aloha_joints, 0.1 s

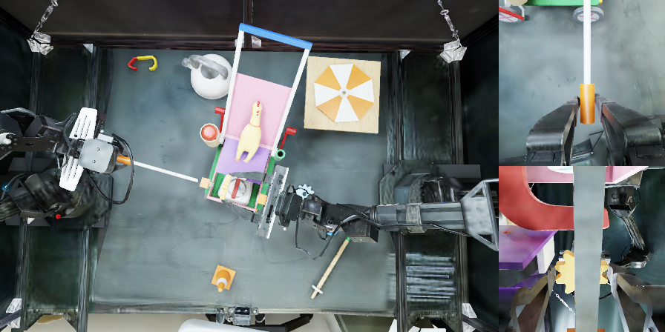R joints 8 5 41 32 -51 -21, 16 34 209, 27 96 -2, -96 27 0, 50. L joints 40 -41 41 -24 72 56, 74 262 215, -12 -48 -87, -97 24 0, 14. Camera 11 3 855, 8 -1 -100, 1 -100 2
[0.699, -0.713, 0.708, -0.417, 1.264, 0.980, 0.23, 0.134, 0.094, 0.716, 0.563, -0.890, -0.374, 0.84]

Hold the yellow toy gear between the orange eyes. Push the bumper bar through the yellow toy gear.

[0.690, -0.702, 0.702, -0.417, 1.256, 0.973, 0.00, 0.135, 0.091, 0.710, 0.559, -0.895, -0.379, 0.60]
